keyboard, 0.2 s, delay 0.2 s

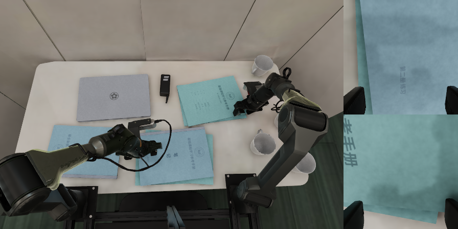R 361 833 367, -21 97 -9, 95 23 22, 66. L -63 788 169, 19 98 2, 97 -19 12, 68. Camera 864, 5 92 39, 100 -5 0

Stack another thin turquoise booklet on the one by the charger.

R> f1 s1 L> r1 w2 x1
